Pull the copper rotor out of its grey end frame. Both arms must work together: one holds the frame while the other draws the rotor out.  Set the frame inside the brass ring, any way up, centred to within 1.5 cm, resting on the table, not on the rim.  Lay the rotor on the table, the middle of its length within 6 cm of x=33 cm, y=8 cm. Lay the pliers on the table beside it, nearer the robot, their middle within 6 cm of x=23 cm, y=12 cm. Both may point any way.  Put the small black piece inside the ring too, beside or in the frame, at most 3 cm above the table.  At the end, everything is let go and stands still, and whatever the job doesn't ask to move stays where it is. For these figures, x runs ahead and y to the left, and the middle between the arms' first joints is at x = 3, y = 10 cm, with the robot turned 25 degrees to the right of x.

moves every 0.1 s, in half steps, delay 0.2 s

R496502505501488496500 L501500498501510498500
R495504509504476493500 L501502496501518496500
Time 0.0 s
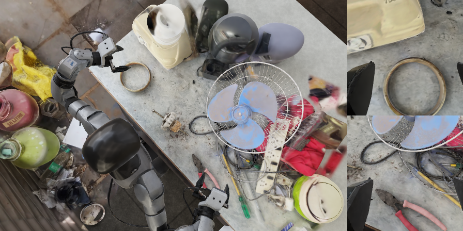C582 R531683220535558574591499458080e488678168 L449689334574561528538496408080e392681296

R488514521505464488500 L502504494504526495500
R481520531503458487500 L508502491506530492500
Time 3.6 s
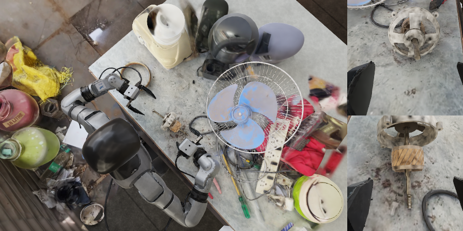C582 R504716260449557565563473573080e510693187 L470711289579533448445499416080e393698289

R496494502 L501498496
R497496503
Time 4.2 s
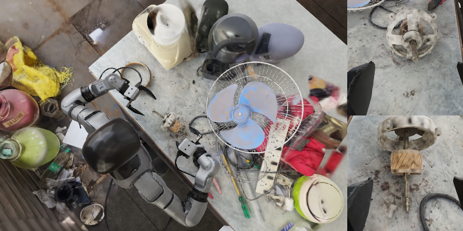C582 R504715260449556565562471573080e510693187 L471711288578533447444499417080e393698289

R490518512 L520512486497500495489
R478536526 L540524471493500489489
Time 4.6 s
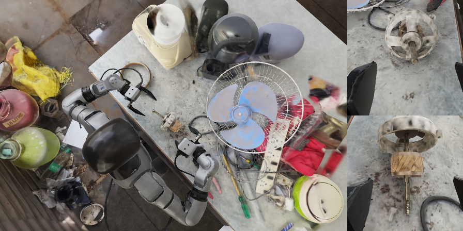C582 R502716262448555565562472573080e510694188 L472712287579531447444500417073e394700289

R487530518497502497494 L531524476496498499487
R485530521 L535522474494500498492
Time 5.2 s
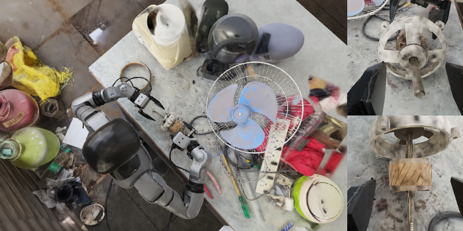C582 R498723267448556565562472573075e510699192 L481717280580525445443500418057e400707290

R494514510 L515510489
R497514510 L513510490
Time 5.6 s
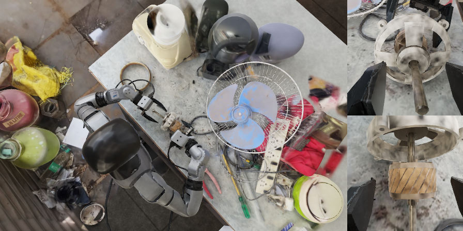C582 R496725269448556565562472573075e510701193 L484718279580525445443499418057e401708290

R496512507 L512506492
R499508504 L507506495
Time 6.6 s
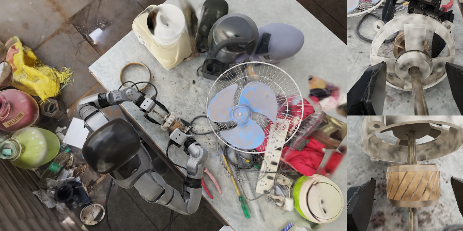C582 R495727270449556565562472573075e510702195 L486719277580525445443499418057e403710290

R500500500500500500475 L500500500498500499477
R500500500500500500486 L500500500500500500485
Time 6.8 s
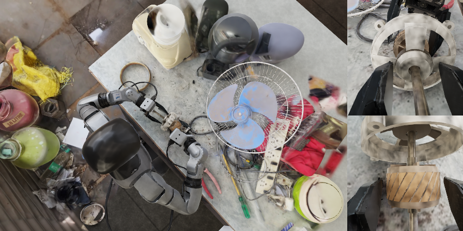C582 R496727271449556565562472573050e510702195 L486719277580525445444499417036e403710290

R500500500500500500486 L500500500500500500485
R500500500500500500486 L500500500500500500485
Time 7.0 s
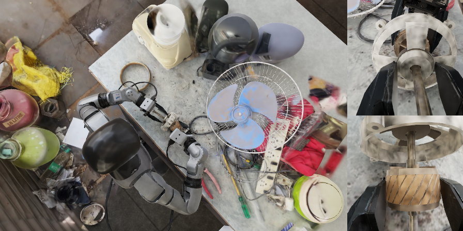C582 R496727271449556565562472573050e510702195 L486719277580525445444499417036e403710290

R501486498 L500486500
R501472498 L500472500502500501490
R504442498 L501442498502500504490
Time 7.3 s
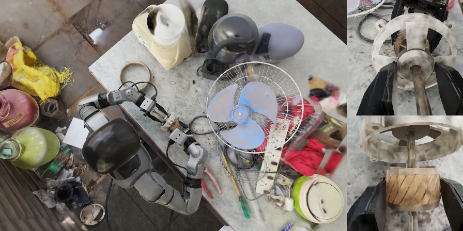C582 R496727271449557565562472573050e510702194 L486719277580525445444499417036e403710290

R506416502 L507418498505500504490
R510414498 L507416495505500507490
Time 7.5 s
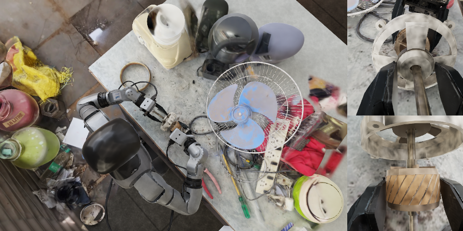C582 R496724270449558564563473573050e511700195 L486716277579527446444498417036e404708293

R512424492 L506424492505500510490
R520458486 L504452495503500505490
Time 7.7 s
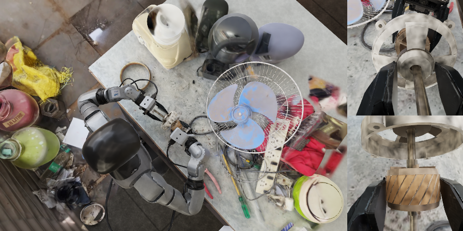C582 R497718270450557565562472573050e512698195 L487710277579529446444499417036e405707296

R530486481 L501476498e506476521
R546510471 L500492503e492484506
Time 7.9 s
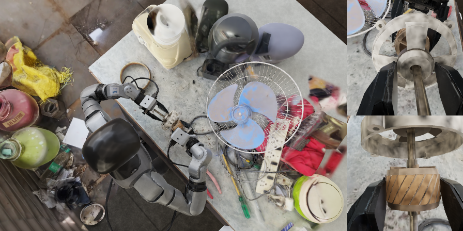C582 R498712269449557564562472573050e514696194 L487703276577534446443499418036e409704301

R561516465 L503492505
R567516465505500497490 L505494507
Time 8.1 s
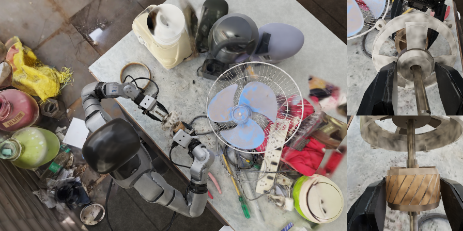C582 R500713267448557564563475574050e513695193 L487703276577534446443499418036e409702302

R561514468504500495490 L505494507
R552508473504500495490 L503496505
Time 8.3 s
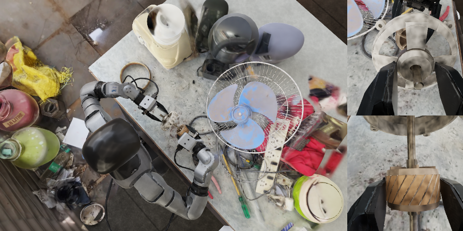C582 R504715264448557564563475574050e512696191 L487703276577534446443499418036e409702302

R536502483 L502498504
R529500485 Le493486505
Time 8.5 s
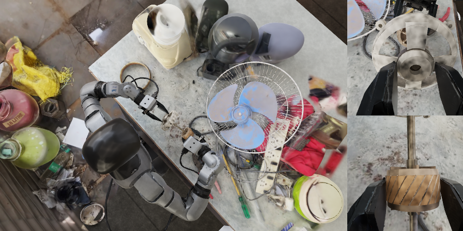C582 R509717261448557564563475574050e511696191 L487703276577533446443499418036e409702302

R524500487 Le492484506
R525500489507502498490e505484494
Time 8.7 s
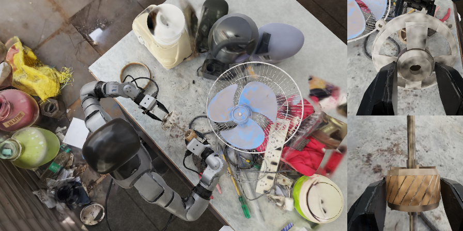C582 R511718259448557563562475574050e511696190 L487702277578533446444499417036e408701302

R522498493507502498490e508480494
R518498491
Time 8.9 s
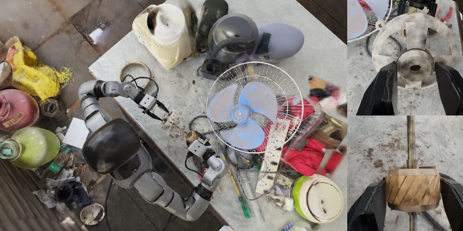C582 R513719258448557563562474574050e511696190 L487702277578533447444500417036e408700303

R515496495
R518494494
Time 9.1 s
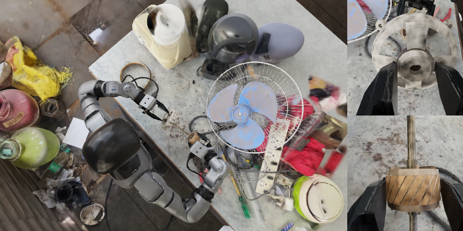C582 R515720257448557564562474574050e512694190 L487702277578533447444499417036e408700303

R516494493
R513492498e507486501 Le496486505
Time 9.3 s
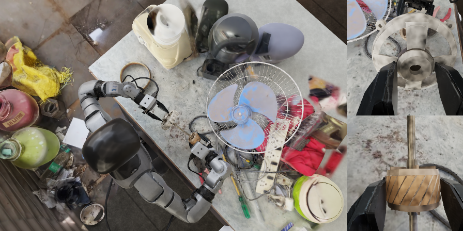C582 R516720256448557564562474574050e512694190 L487703277578533446444499417036e408700303

R507488504e508486499 Le496488505
R506486505
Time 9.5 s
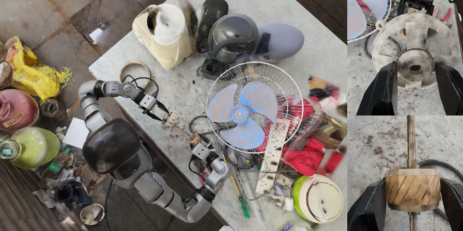C582 R517721255448557564562474574050e512694189 L487703277578533446444499417036e407699303

R506486505
R507486504
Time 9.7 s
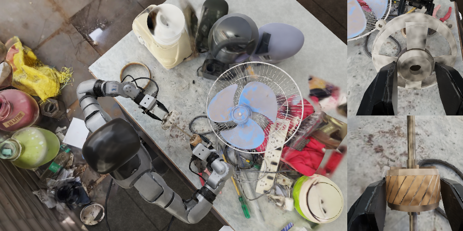C582 R517721255448557563562474574050e512693189 L487703277578533447444499417036e407698303

R507486504
R506488505
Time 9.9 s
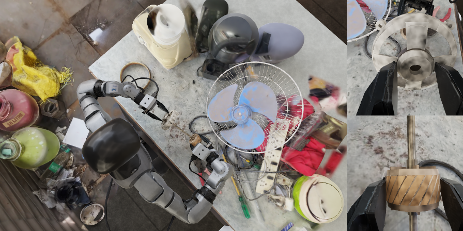C582 R517721255448557564562474574050e512693189 L487703277578533446444499417036e407698303

R505492504
R504494501
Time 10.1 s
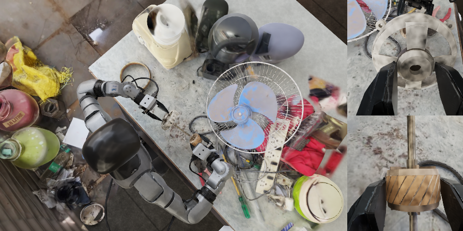C582 R517720256448556564562473574050e512692189 L487703277578533446444499417036e407698303

hold
hold
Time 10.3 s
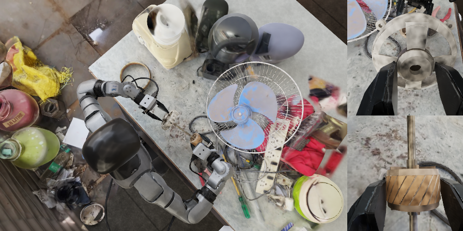C582 R517720256448556565562472573050e512692189 L487703277578533447444499417036e407698303

hold
hold
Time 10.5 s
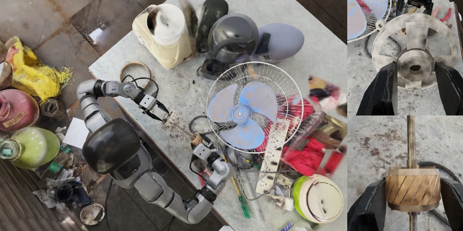C582 R518719256449556565562472573050e512692189 L487703277578533447444499417036e407698303

L493498505505498512490
L488498511512496523490
L481498523517494536490
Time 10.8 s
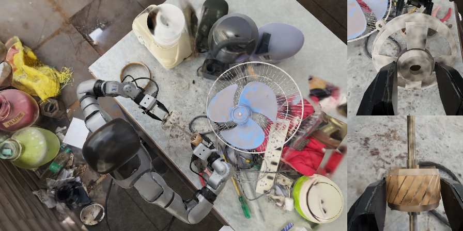C582 R518719256449556565562472573050e512692189 L487703277578534447444499417036e407697304

L475500526516494540490
L472504539516492543490
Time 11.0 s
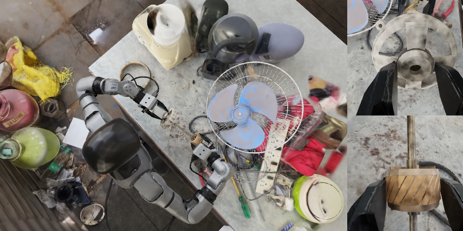C582 R518719256449556565562472573050e512692189 L486702279574545450445499417036e409691307

Re506484500 L473506548516490543490
Re507482498 L471512556516488543490
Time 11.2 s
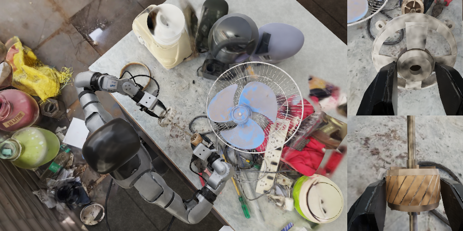C582 R518719256449556565562472573050e512692189 L484701281569556455446499416036e410684310

L467514564515486544490
R488484521494500500490 L460520571513484543490
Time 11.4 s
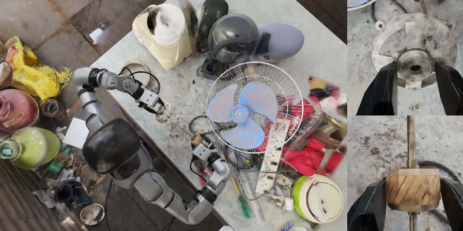C582 R518719255449557565562472573050e513691189 L482701286564567462449500414036e412679311

R486468535486504498490 L457518582516482543490
R487472528487504500490 L471516562512484529490
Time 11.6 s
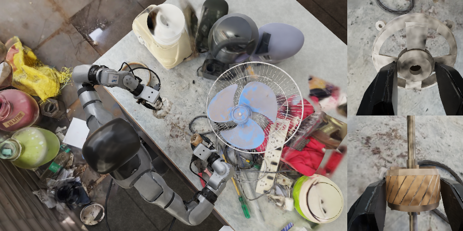C582 R518719256449557565562472573050e514689189 L479702291555576466451497413036e413675312

R478490539486506501490 L476510556512486523490
R472500552484508500490 L472512555510486522490e494476495
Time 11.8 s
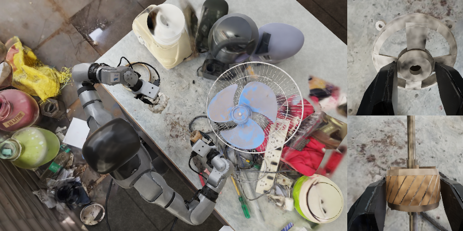C582 R516716260450559563562474574050e515688190 L477704295550582470454496411036e414673312

R466498571484508497490 L469508568515484523490e492472494
R477508543486506498490 L477508549510488516490
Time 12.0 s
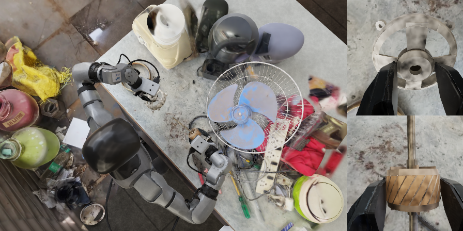C582 R515714263451561562564476574050e516687192 L474705299545586474457495410036e414672312

R478514542483508499490 L474512546509488518490
R476516550484510497490 L467510554510486519490
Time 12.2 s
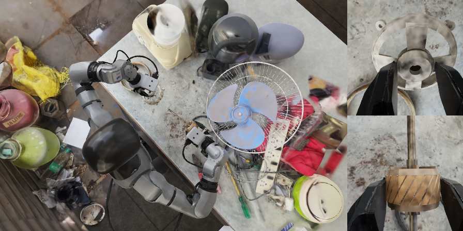C582 R511713270451562561564478573050e519687197 L472706304540589479461496408036e413670311

R466510571485510496490 L461508567514484520490
R479516543485508496490 L472506552511486515490
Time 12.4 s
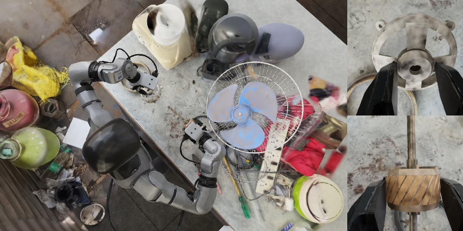C582 R508713275453565560566481573050e521688203 L468707308534592482464495407036e413669311

R484518544485510493490 L470508551511488515490
R480518551485512493490 L463510555511486518490
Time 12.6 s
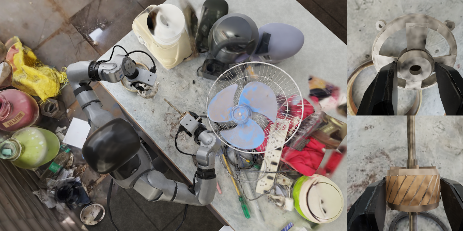C582 R505713280453566558567483572050e522688207 L466708311530594485467496406036e412668310

R469514571485512493490 L454512566513484522490
R487516546485510493490 L467506551511488515490
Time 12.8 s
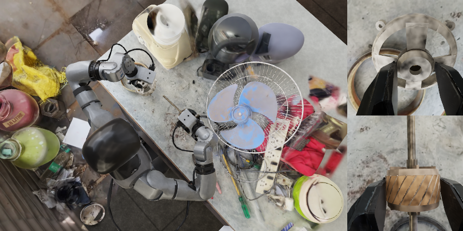C582 R502714285455569557568486572050e523688215 L462710316524596489470496405036e411667310

R491522545484514491490 L465510547511488518490
R487524552482516487490 L461516546512486520490
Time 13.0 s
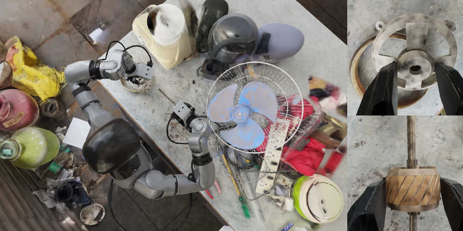C582 R499714289456571555570488571050e523688221 L459711319520598491473496404036e411667310

R475522563482514487490 L459520552512484523490
R495520543486514488490 L471512541510488516490
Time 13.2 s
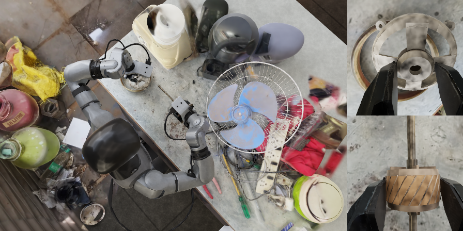C582 R497716293458574553572491569050e522688227 L456712322514599493476497403036e411667310

R508528528486514488490 L484520528507492511490
R510532519488514487490 L493526518506494508490
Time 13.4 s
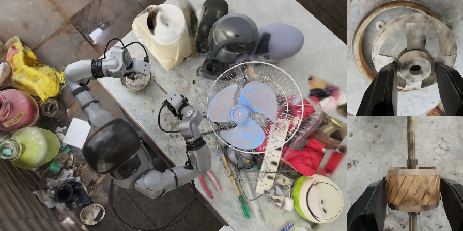C582 R493717298460577550573494568050e519688234 L453714326508600496480497402036e411668310

R507530519489512488490 L496532515505496507490
R508524515492508488490 L498526512506496505490
